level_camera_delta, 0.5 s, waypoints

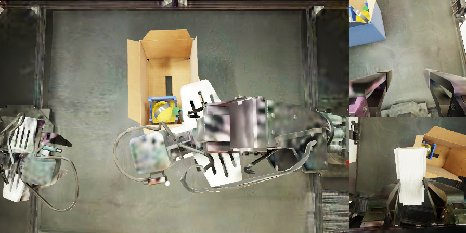R 31 475 10, -19 98 -3, -30 -2 95, 41. L -245 590 -30, 47 88 -8, -18 1 -98, 49. Camera 848, -1 99 10, 100 1 0

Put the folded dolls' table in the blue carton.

R460519596500527506459 L500500500500500500501
